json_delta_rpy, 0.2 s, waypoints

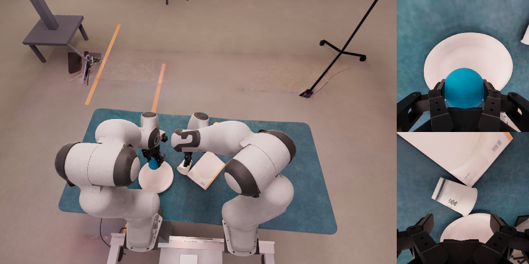R 297 50 123, -22 25 -94, -97 -5 22, 84. L 279 225 95, -34 4 -94, -38 -92 9, 50. Camera -198 -39 1205, 53 2 -85, 4 -100 0

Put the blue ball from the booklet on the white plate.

{"right": {"position": {"x": 2.6, "y": -0.6, "z": -5.7}, "rotation": {"roll": -1.8, "pitch": -4.8, "yaw": 18.6}, "grip": 1.00}, "left": {"position": {"x": -20.7, "y": 15.1, "z": -26.7}, "rotation": {"roll": 0.2, "pitch": 0.3, "yaw": 0.0}, "grip": 0.42}}
